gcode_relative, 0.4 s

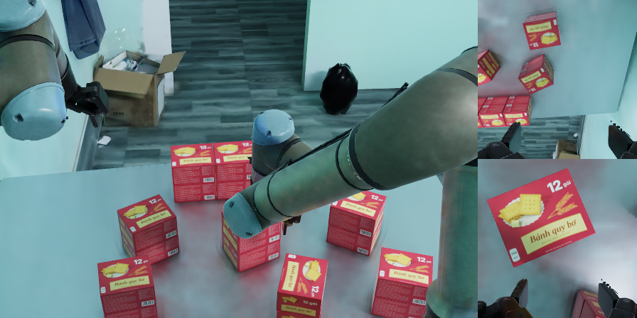R 457 -129 155, 13 0 -99, 0 -100 0, 73. L 367 220 522, 45 0 -89, 1 100 0, 88. Camera -516 -15 1137, 78 -4 -62, -6 -100 0

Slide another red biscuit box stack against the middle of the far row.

T1 G91 G1 X14.5 Y1.1 Z-3.2 A-0.2 B-0.1 C17.3 S73.6
